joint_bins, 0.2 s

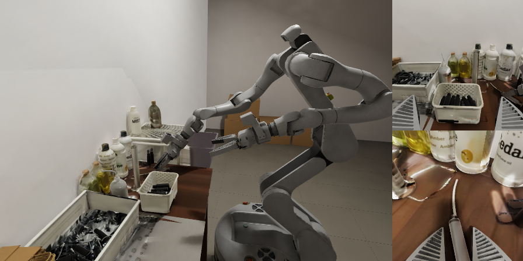R joints -17 -9 -45 -68 41 -45 -17, 673 35 28, 60 27 -75, 41 -91 -1, 38. L joints 127 -5 -9 -163 -5 17 -6, 342 277 287, 93 3 -36, 2 -100 -2, 119. Camera 283 1220 708, 13 -93 -34, -99 -14 0

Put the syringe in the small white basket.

130 131 127 134 127 129 128 14 128 128 128 128 128 128 128 253
